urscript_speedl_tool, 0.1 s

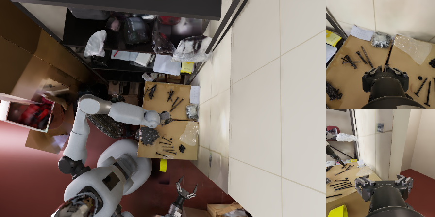R 184 1236 -327, 52 29 81, 84 0 -54, 102. L 62 1322 91, 44 89 10, 25 -1 -97, 13. Camera 1415, 0 99 12, 100 0 0

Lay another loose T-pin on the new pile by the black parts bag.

speedl(in_tool([0.000, 0.000, 0.000, 0.00, 0.00, 0.00]), a=5) # right
rq_move(0) # right
speedl(in_tool([-0.032, 0.059, -0.013, -0.13, -0.02, 0.19]), a=5) # left
rq_move(222) # left
